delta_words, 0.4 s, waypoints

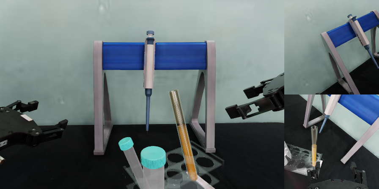R 172 96 286, -50 54 68, 70 -20 68, 69. L -186 141 324, 33 7 94, 86 38 -33, 69. Camera 275, 0 29 96, 100 0 0

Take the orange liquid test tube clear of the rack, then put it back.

R left 72 up 35 near 14 tipnear 15 ccw 11 tipright 3
